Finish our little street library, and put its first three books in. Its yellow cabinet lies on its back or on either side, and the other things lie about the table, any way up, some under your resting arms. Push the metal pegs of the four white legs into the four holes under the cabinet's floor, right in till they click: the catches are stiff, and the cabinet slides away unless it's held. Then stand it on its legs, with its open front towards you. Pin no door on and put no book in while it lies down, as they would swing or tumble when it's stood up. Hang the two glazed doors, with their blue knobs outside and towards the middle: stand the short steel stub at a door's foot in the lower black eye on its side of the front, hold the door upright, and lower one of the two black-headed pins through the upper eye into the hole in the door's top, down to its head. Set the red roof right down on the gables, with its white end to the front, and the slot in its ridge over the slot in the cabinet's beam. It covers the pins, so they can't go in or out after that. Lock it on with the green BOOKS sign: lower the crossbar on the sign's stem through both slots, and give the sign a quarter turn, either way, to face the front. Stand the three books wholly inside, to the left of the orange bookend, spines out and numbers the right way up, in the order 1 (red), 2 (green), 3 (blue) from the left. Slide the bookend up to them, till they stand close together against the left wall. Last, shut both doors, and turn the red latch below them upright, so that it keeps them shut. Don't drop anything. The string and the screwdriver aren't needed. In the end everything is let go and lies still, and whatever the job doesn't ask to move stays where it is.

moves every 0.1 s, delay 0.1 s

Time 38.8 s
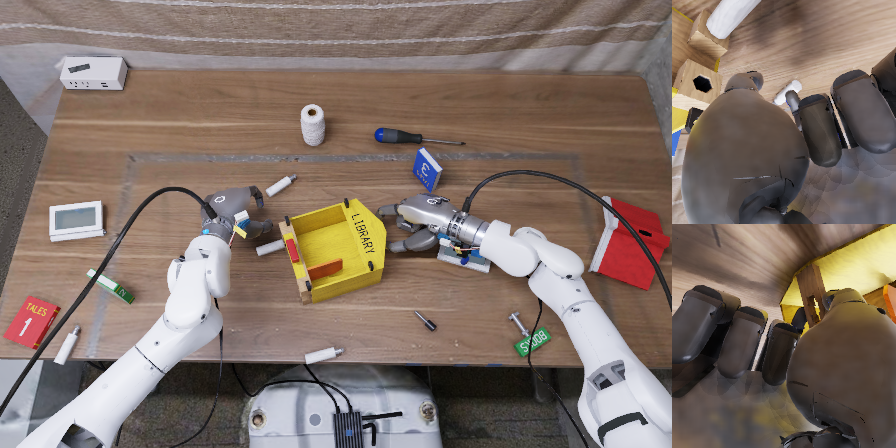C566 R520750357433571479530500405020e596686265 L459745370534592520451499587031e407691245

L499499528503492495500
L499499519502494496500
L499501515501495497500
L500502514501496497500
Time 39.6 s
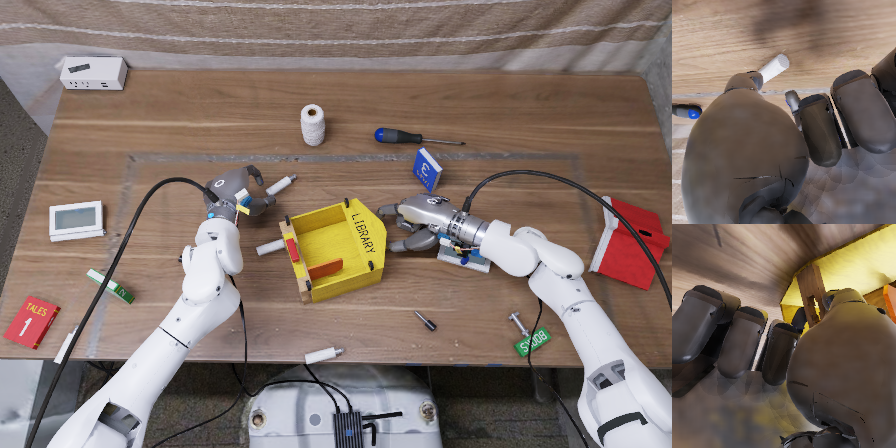C566 R520750357433571479530500405020e596686265 L459746382539587529440499580031e416694251

L501502505500499499500
L502504505e509504502
L503505505500499499500e510504501
L501504502
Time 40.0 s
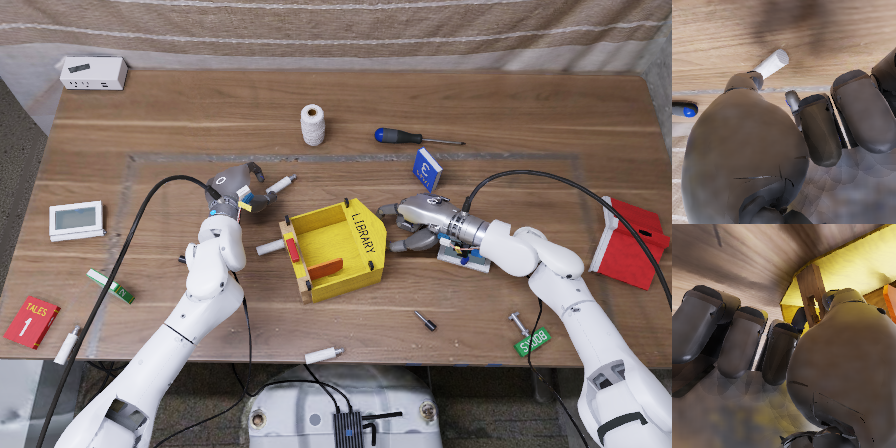C566 R520750357433571479530500405020e596686265 L460747385539587530439499580031e419695252

L500503500
hold
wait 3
L503508504
L505514508500499500500
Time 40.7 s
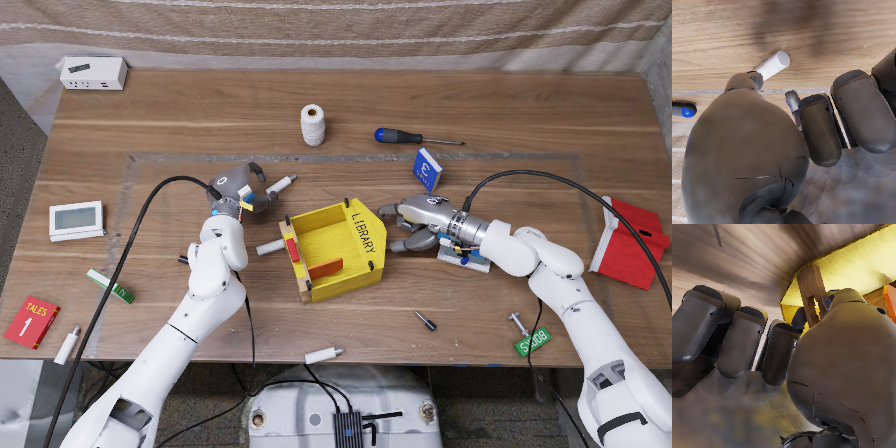C566 R520750357433571479530500405020e596686265 L460748385539587531439500579031e421696253

L507515508
L506510505
L504508504
L503507504
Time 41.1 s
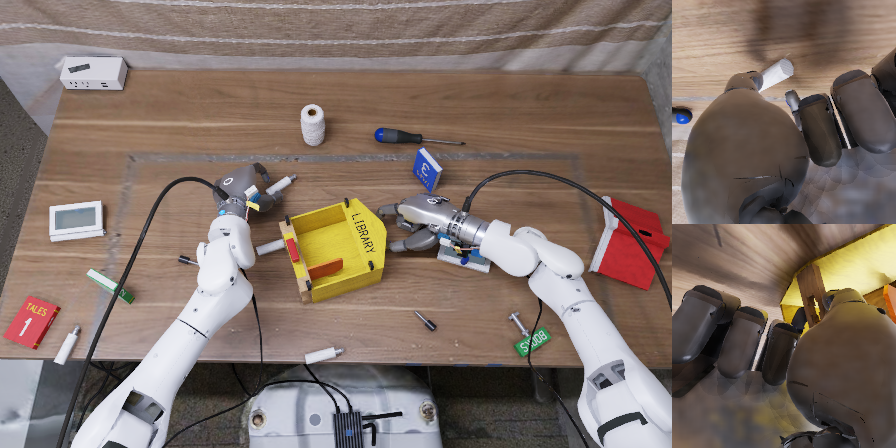C566 R520750357433571479530500405020e596686265 L461753388539587531438500579031e424696255

L504507503
L504507503
L504506502
L504506502
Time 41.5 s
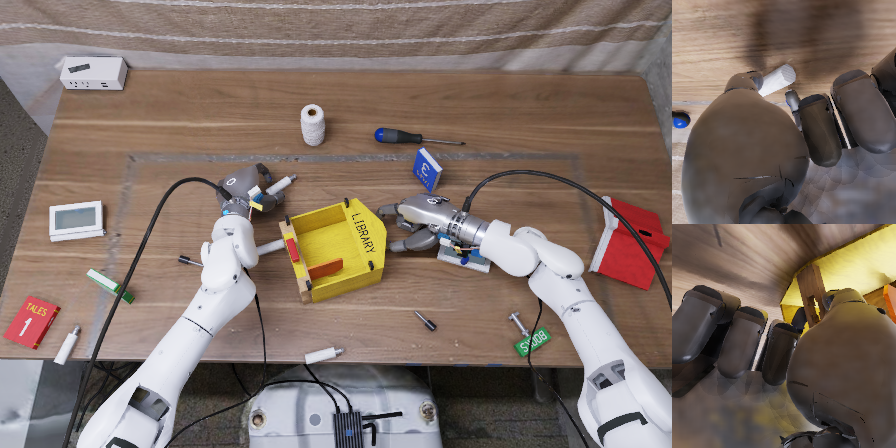C566 R520750357433571479530500405020e596686265 L462756389539587531438500579031e426696256

L504506502
L503504501
L502502501
hold
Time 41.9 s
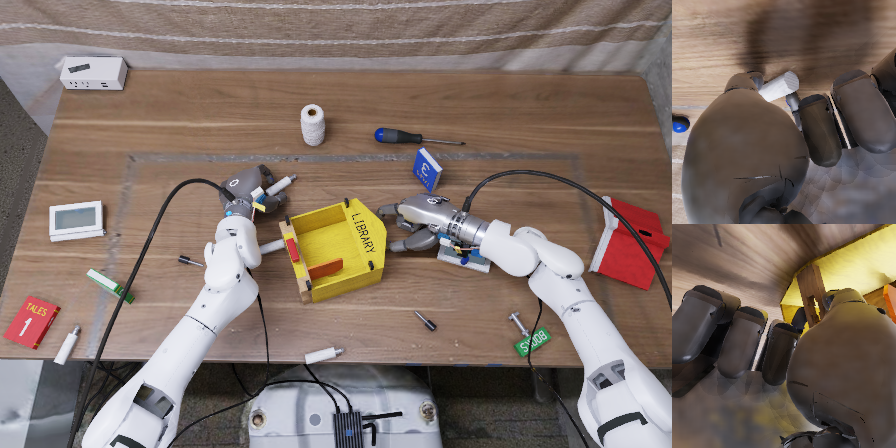C566 R520750357433571479530500405020e596686265 L463757389539587531438500579031e427696257

hold
hold
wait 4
L500500500500499500467
L500500500500499500467
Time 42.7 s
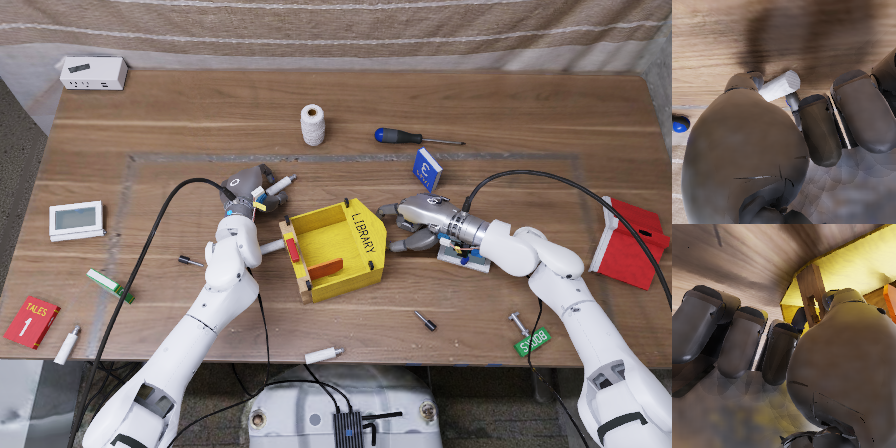C566 R520750357433571479530500405020e596686265 L464757390539587531438500579015e427696257

L500500499500500500487
L499500499500500500488
L499500500500500500488
hold
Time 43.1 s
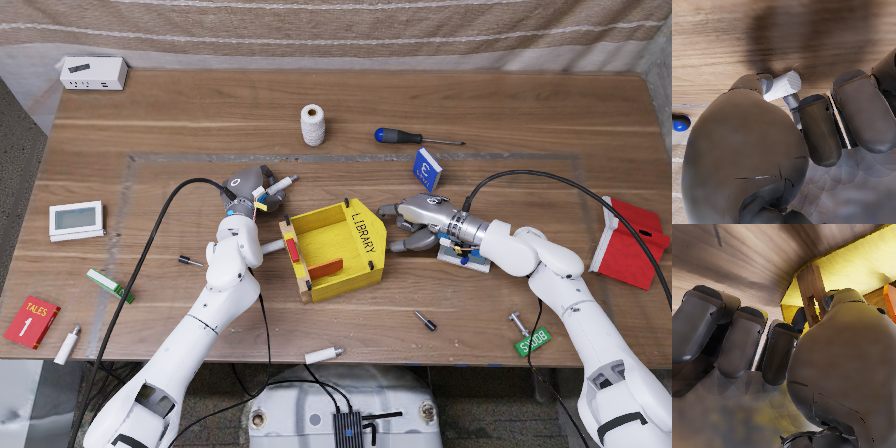C566 R520750357433571479530500405020e596686265 L464757390539587531438500579015e426696256

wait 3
L498488495499501499490
L496477490498502499490
L492471482498504499490
L491474474497507498490
L489481467495508497490
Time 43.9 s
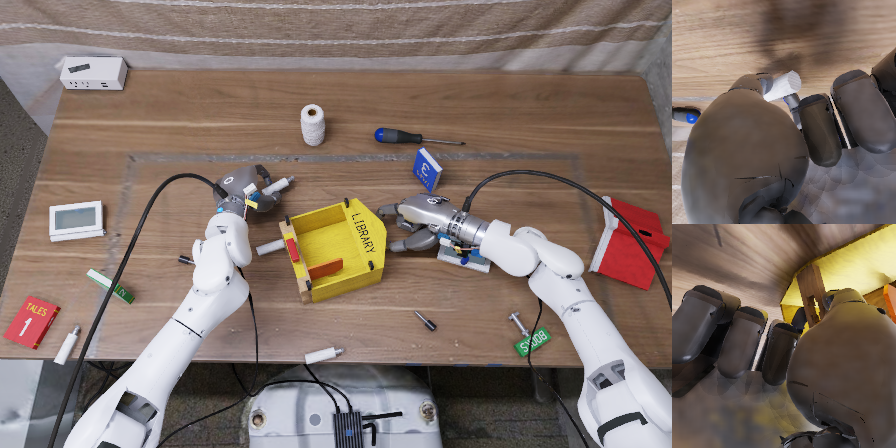C566 R520750357433571479530500405020e596686265 L462749382543587524443505582015e418695252

L488485466495508497490
L489487469496507498490
L489488469495507498490
L489488468495508498490
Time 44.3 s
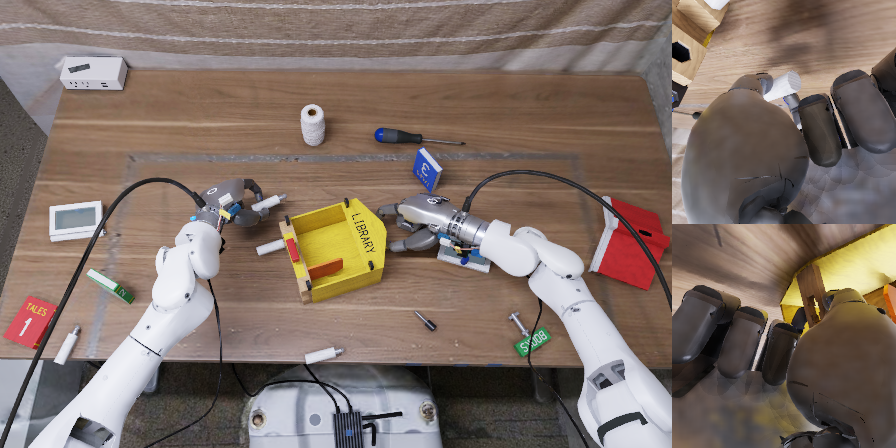C566 R520750357433571479530500405020e596686265 L459744369549587512453515587015e407691244

L488488470496508498490
L491492482498504499490
L494495485498503499490
L497497482497504498490
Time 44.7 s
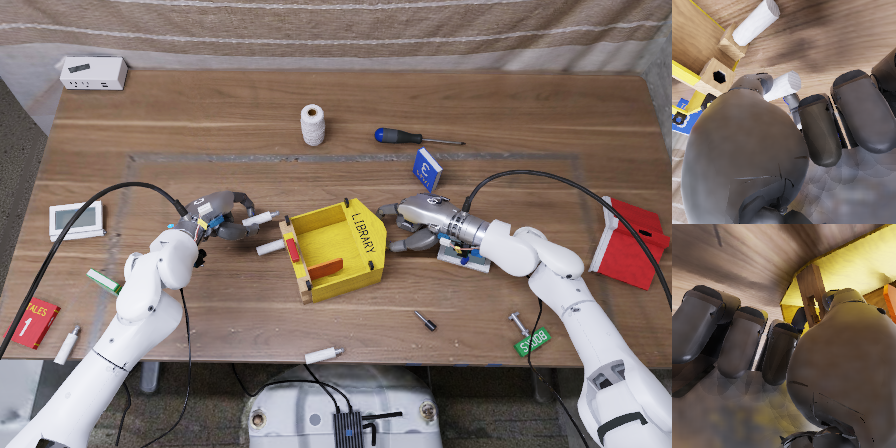C566 R520750357433571479530500405020e596686265 L456741360552586504460520589015e399687238

L495497483497505499490
L496497486498504499490
L498497492e498500494
L499500493499502500490e500501495
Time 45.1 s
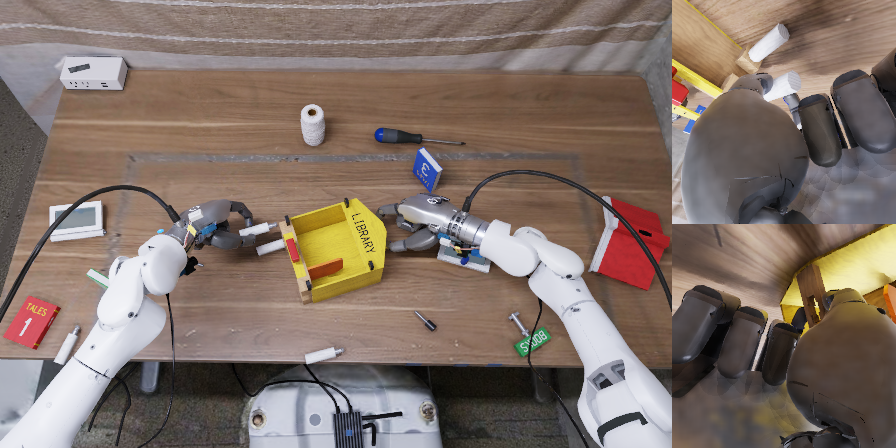C566 R520750357433571479530500405020e596686265 L454740354553585499465523591015e396684235

L501500493
L501500492498502499490
L500500492
L499500496
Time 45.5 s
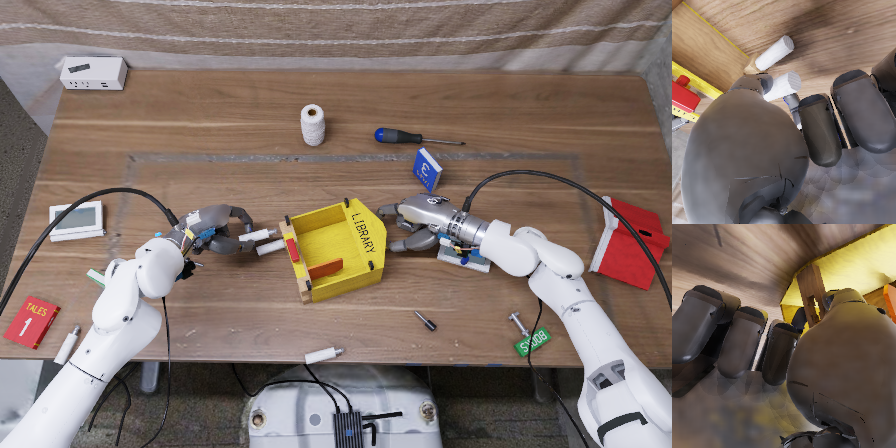C566 R520750357433571479530500405020e596686265 L454740351553584496467526591015e396684233

L502502498
L504503499500501499490
L504503500
L503502500
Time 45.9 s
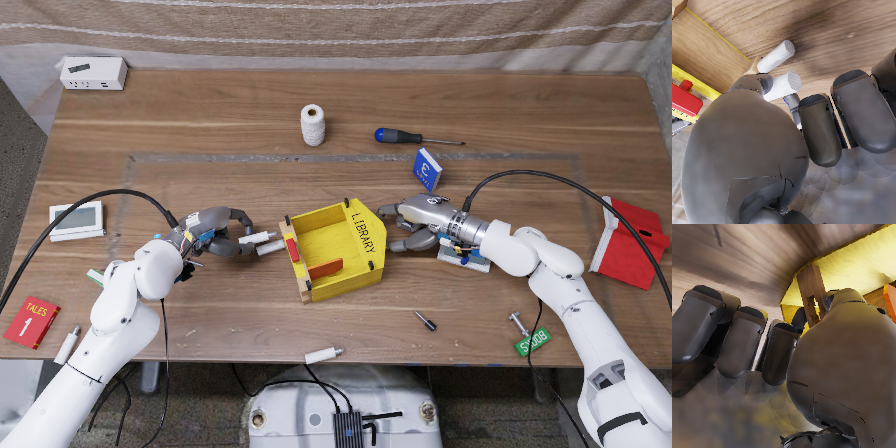C566 R520750357433571479530500405020e596686265 L455741351554584495468526591015e396684233

L502500500
L502499501
L502499501
L502499501
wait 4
L504501501500499499490
L507501501500498498490
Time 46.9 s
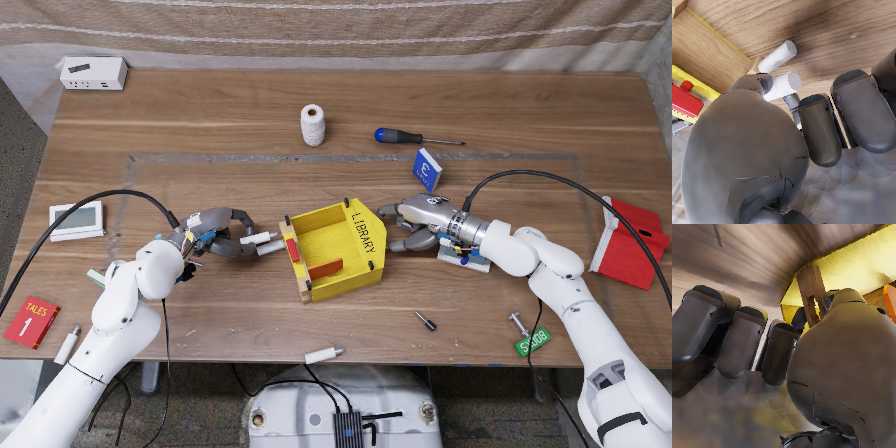C566 R520750357433571479530500405020e596686265 L456741351554584495468526591015e397685233

L509501502
L510500502
L511500503
L511500502
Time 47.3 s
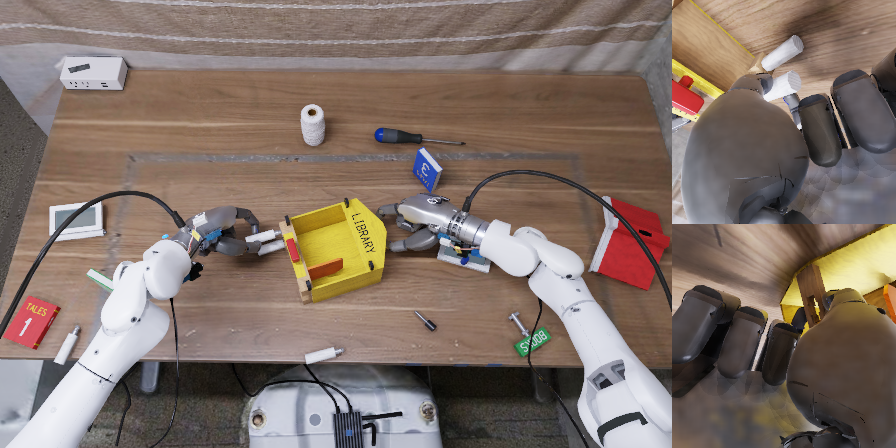C566 R521750357433571479530500405020e596686265 L459742352555583496467526591015e398686234

L510499501
L508499500
L509500500
L511500500
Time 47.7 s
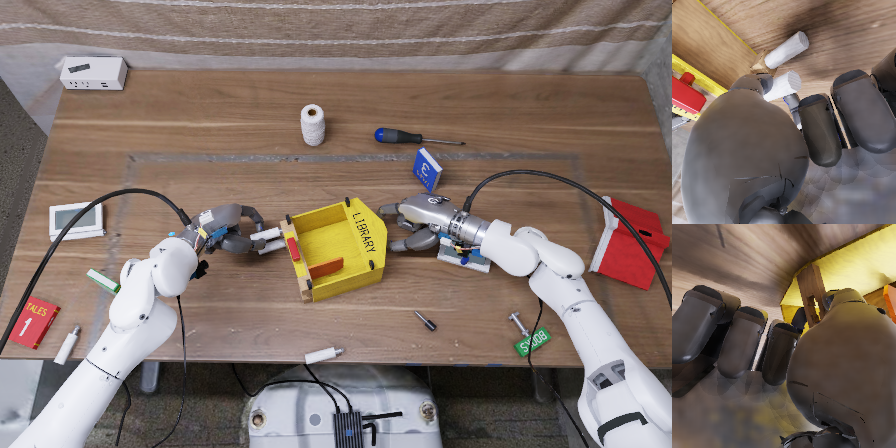C566 R521750357433571479530500405020e596686265 L461742353555583497466526591015e399687236

L510500500
L507499500
R499499498 L506499499
R498499498 L506500498
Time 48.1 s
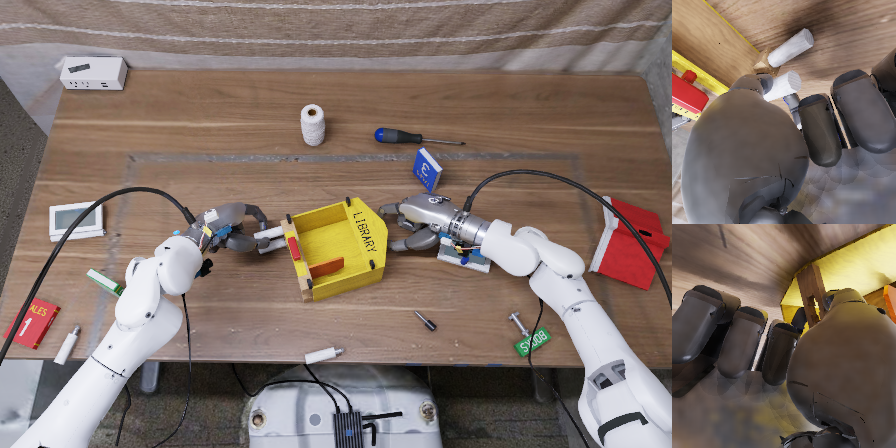C566 R521750357433571480530500404020e596686265 L462742354555584497466526590015e400688237

R498499498 L505500498
R498499498 L505499498
R498499498 L505499498
R498499499 L505500498
R498500499 L505500498
R498500499 L502499497500501500522
R498500499 L499499496500501500522
R498500499 L497499496500501500515
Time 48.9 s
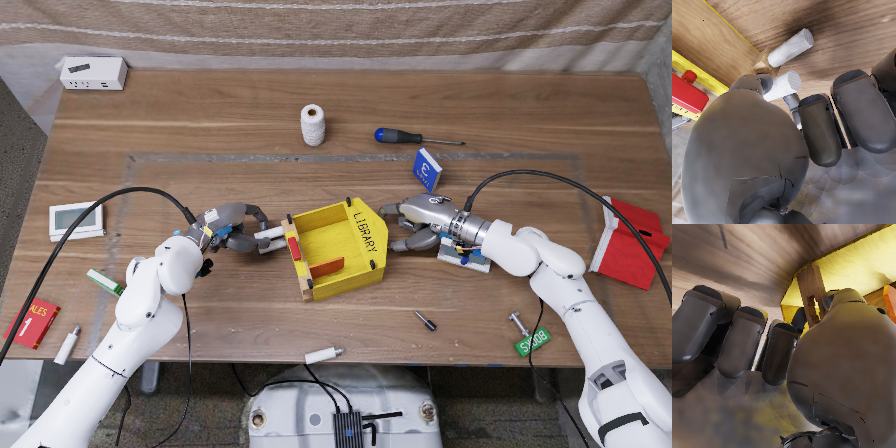C566 R520750356433571479531500405020e596686265 L463741353555583496467526591029e400687236

R502500502 L492501497
R503500502 L485490498500499500500
R503500502 L478480497500498500500
R502500502 L470477494501496502500
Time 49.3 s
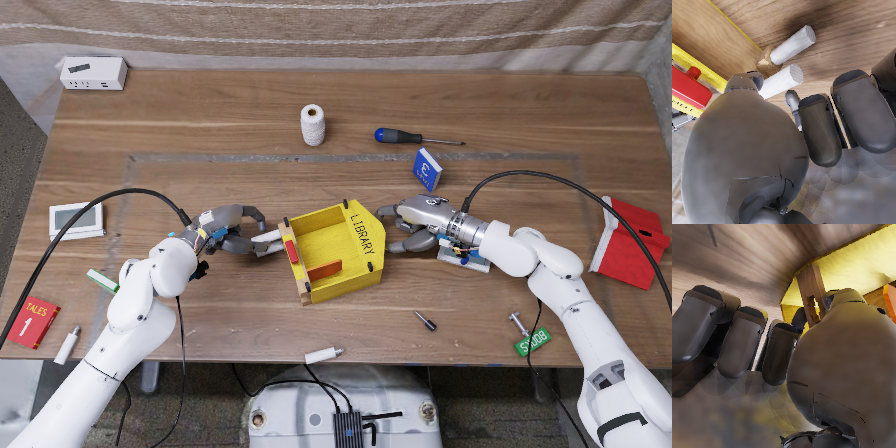C566 R520750356433571479531500405020e596686265 L459738352556583496467526591031e397686234

R502500502 L466481489502494502500
R502500502 L476490489501495501500
R502500501 L475495486501494502500
L472495482501493502500
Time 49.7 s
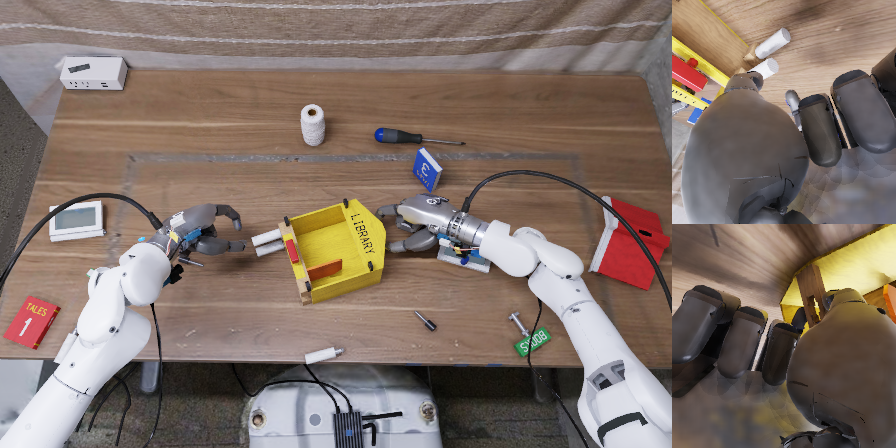C566 R520750357433571479530500405020e596686265 L449732348554584502459524588031e393682226

L467496479501492502500
L467497478501492502500
L467498477501492502500
L466498476501491503500
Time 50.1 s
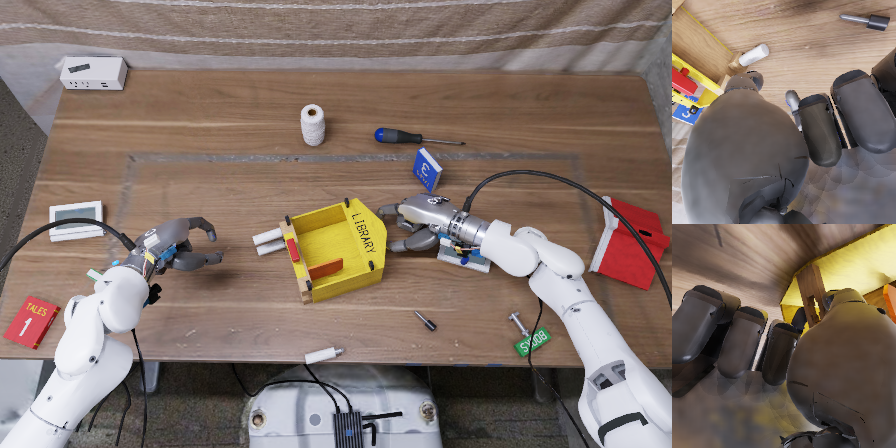C566 R521750357433571479530500405020e596686265 L437730340552585510450521584031e391679215

L478499484501494502500
L479500484501495501500e503501475
L473499482501493501500
L467500477501491502500
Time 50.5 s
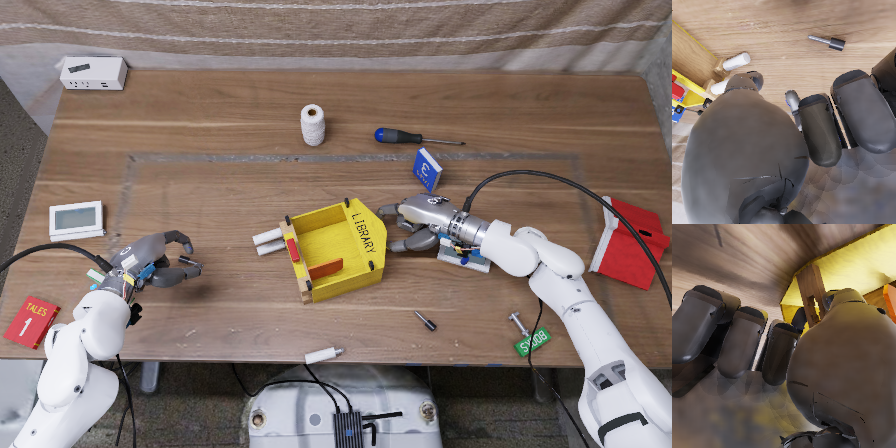C566 R521750357433571479530500405020e596686265 L427730333548586516442518579031e392678204

L478500485501494501500
L479502484501494501500
L474502482501493502500
L468503477501491502500
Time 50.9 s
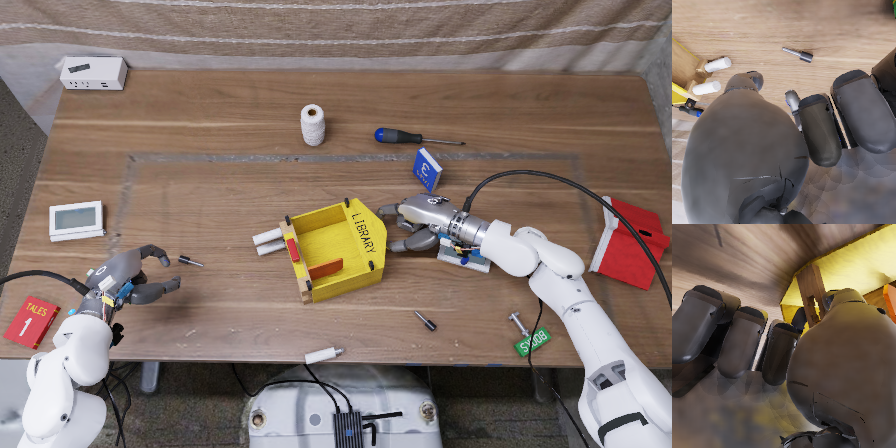C566 R521750357433571479530500405020e596686265 L418730327545587522434515574031e394678194

L478502484500494501500
L478503484500494501500
L473503482502493502500
L468505478502492502500
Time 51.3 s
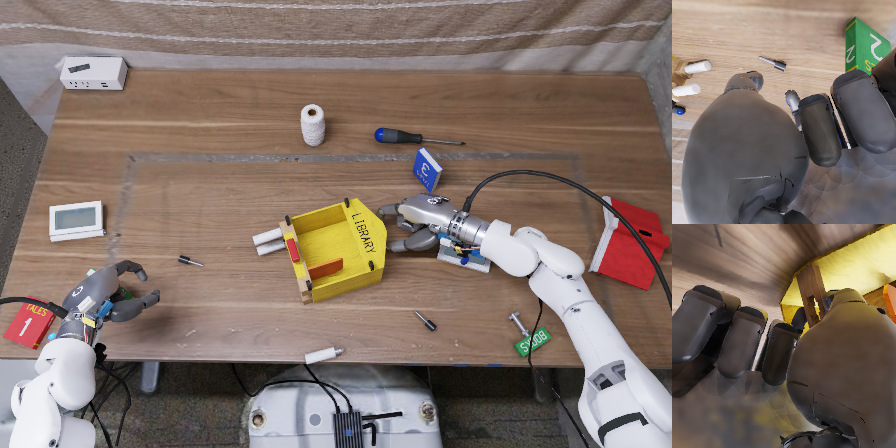C566 R521750357433571479530500405020e596686265 L408730320540587528427512568031e397677186

L480504484500495501500
L479503484500494501500
L473503482501493502500
L467507478501491502500
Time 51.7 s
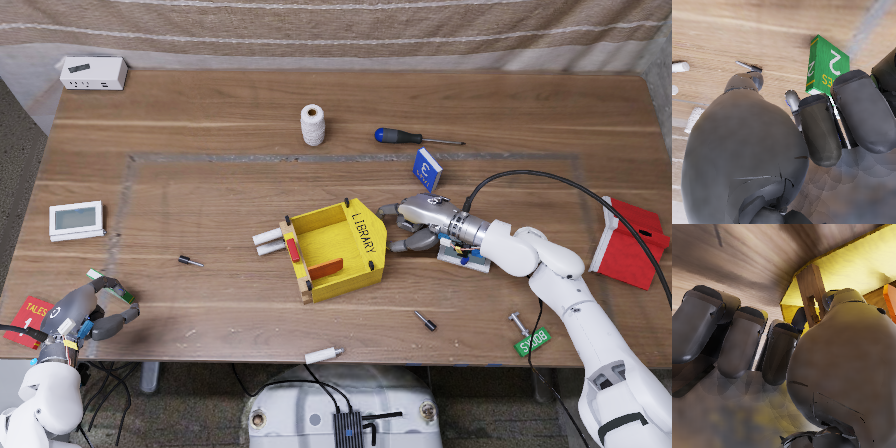C566 R521750357433571479530500405020e596686265 L399732314536587533422510561031e401676178

L478505485501494501500e512500484
L479506484501494501500
L474507482501493502500
L467511477501491502500
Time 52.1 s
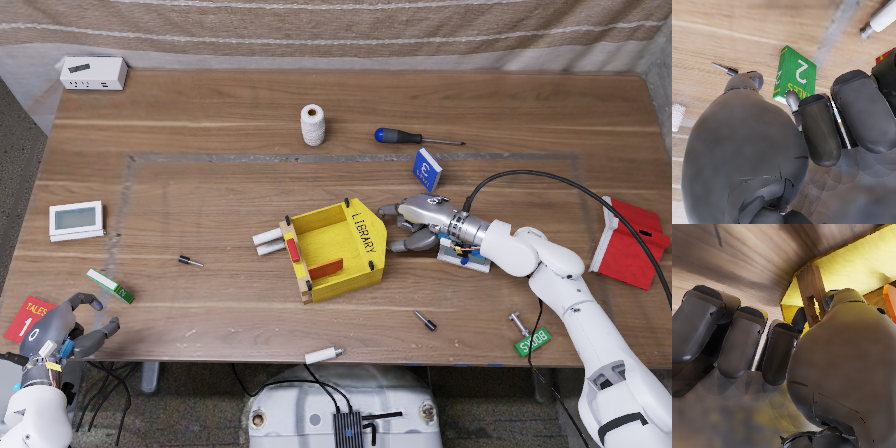C566 R521750357433571479530500405020e596686265 L390734307531587538416507554031e406675171

L478507485500495501500
L479508485500495501500
L474508483501493502500
L468513477501491502500
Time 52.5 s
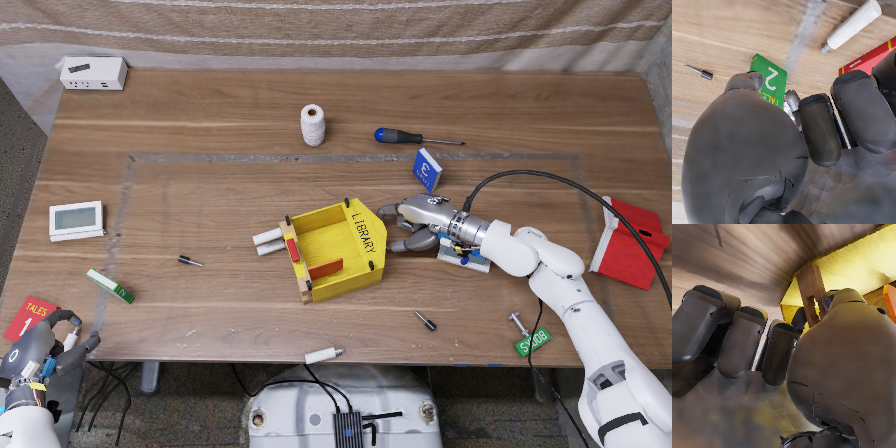C566 R521750357433571479530500405020e596686265 L381737301526587542412504546031e410675167

L479509484500495501500
L480509486500495501500
L478509487501494502500
L477512485501493501500
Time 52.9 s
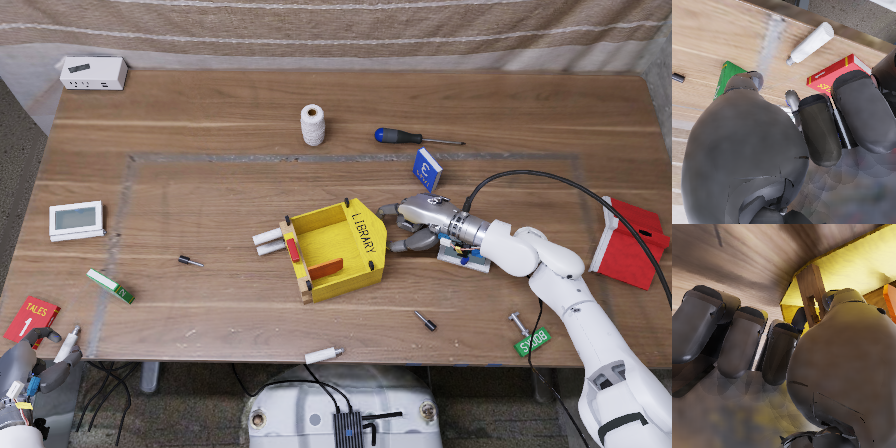C566 R521750357433571479530500405020e596686265 L372740295521587545408501539031e414675164

L483510488501495501500
L487509491500496501500
L489508494
L491507496500498500500
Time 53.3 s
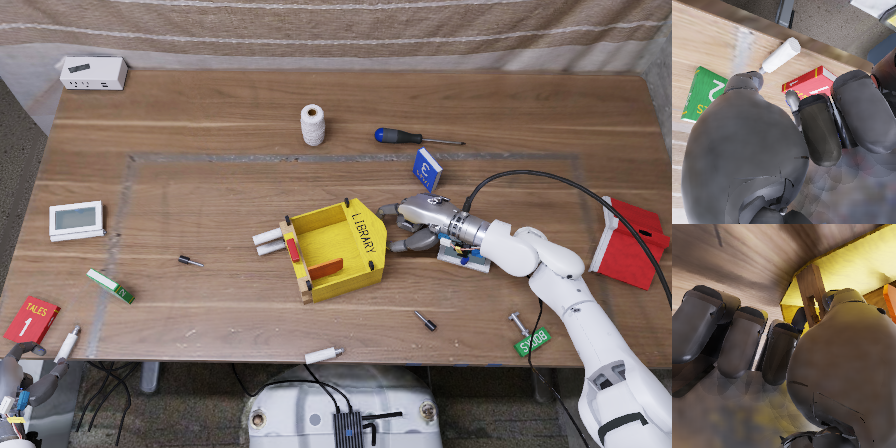C566 R521750357433571479530500405020e596686265 L367744291517587547406500534031e416676163

L492506496e507506501
L493505497501498500500e507506501
L494504498
L496504499500498501500
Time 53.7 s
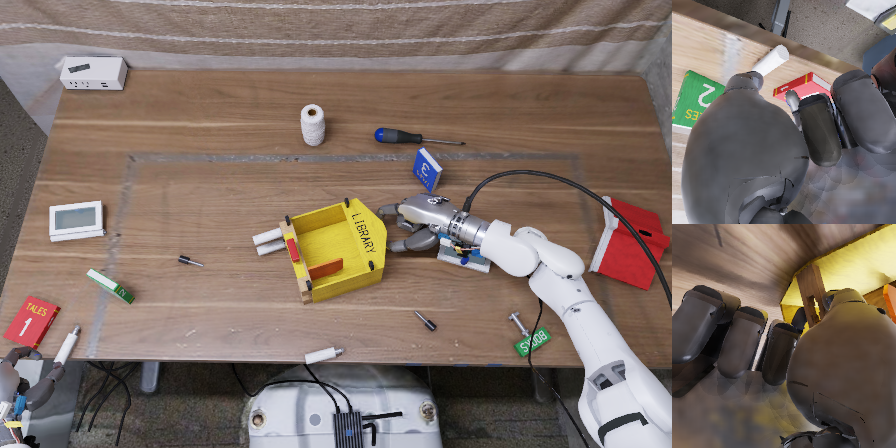C566 R521750357433571479530500405020e596686265 L364746290516586548405500532031e418678164

L498506501
L499507501
L499504500
hold
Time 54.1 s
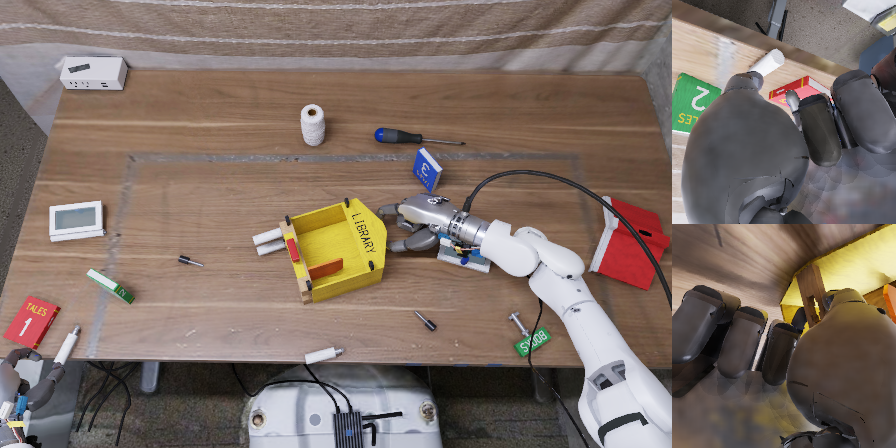C566 R521750357433571479530500405020e596686265 L364748290515586548405499531031e418679165

hold
hold
L502507506
L503513511500499500500
L505515512
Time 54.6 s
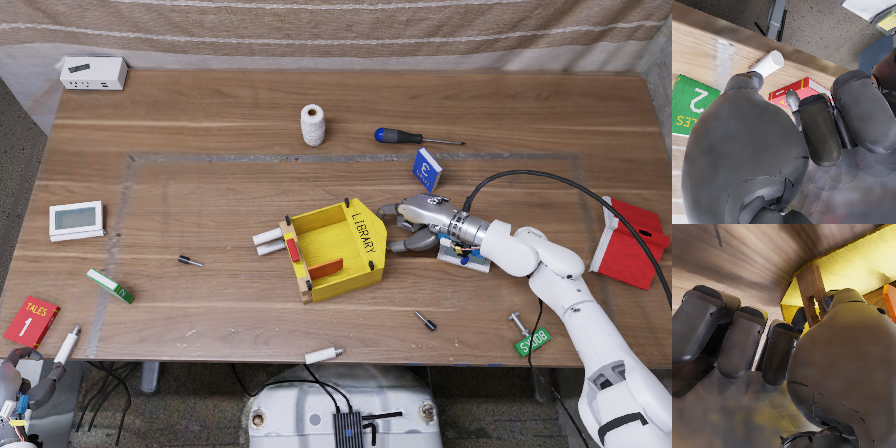C566 R521750357433571479530500405020e596686265 L364750292514586548405499530031e418680166

L504510508
L502508506
L501508505
L501508505
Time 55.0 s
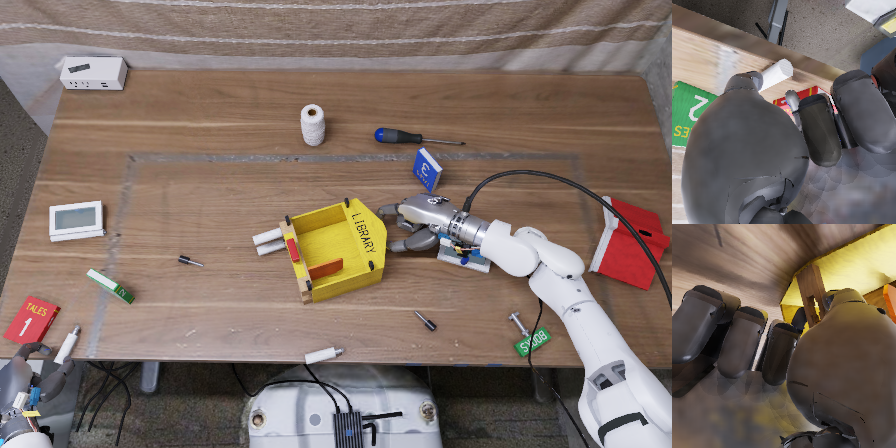C566 R521750357433571479530500405020e596686265 L365754295514586548405499530031e418683169

L501507505
L501506504
L501506504
L501506504
